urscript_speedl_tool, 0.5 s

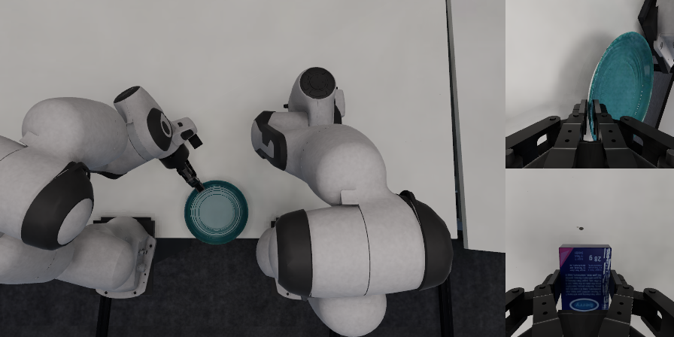R 123 1113 251, 0 100 -1, 5 -1 -100, 48. L -155 1147 82, 41 70 -58, 40 -71 -58, 6. Camera 1206, 0 99 11, 100 0 0

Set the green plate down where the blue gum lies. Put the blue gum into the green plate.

speedl(in_tool([0.000, -0.001, -0.001, 0.00, 0.00, 0.00]), a=5) # right
rq_move(232) # right
speedl(in_tool([0.000, -0.001, 0.000, 0.00, 0.00, 0.00]), a=5) # left
rq_move(255) # left
